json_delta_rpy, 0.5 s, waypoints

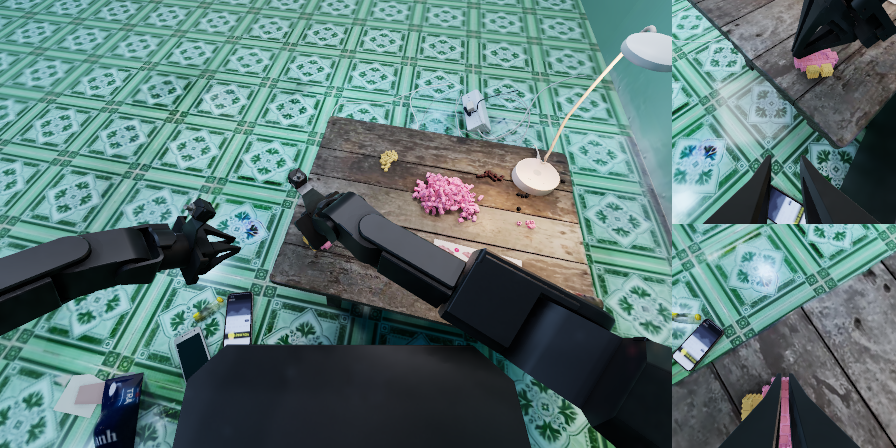R 532 79 27, 41 39 -82, 69 -72 0, 5. L 460 223 64, 42 -62 -67, -82 -57 0, 22. Base. Camera 217 24 570, 50 1 -87, 0 -100 0

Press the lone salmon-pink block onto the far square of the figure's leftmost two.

{"right": {"position": {"x": -2.0, "y": -2.0, "z": -2.0}, "rotation": {"roll": -0.5, "pitch": 0.7, "yaw": -0.1}, "grip": 0.20}, "left": {"position": {"x": -0.2, "y": -0.2, "z": -0.8}, "rotation": {"roll": 0.0, "pitch": -0.6, "yaw": -0.7}}}
